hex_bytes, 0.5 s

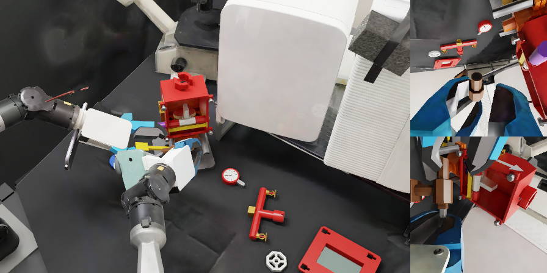R -23 892 684, 20 54 82, -26 -77 58, 7. L -103 915 704, 87 49 1, 12 -24 96, 36. Camera 1119, 0 78 63, 100 0 0

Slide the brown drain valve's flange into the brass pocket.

8A18038097C77D74D0FFF86779B7DA8C17CA707BA8
